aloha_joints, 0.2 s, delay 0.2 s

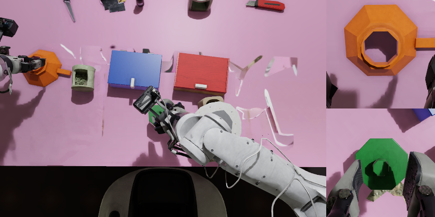R joints -52 -60 27 -111 -53 15 64, 362 15 99, 37 44 -82, 76 -64 0, 45. L joints 53 -35 -53 -77 27 -2 -50, 519 427 103, 49 -9 -87, -17 -99 0, 98. Camera 229 3 925, 17 0 -98, 2 -100 0
[0.917, -0.607, -0.919, -1.344, 0.476, -0.039, -0.880, 0.81, -0.916, -1.043, 0.472, -1.934, -0.928, 0.262, 1.111, 0.37]

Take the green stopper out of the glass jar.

[0.917, -0.607, -0.919, -1.344, 0.476, -0.039, -0.880, 0.82, -0.929, -1.052, 0.462, -1.898, -0.936, 0.254, 1.078, 0.37]
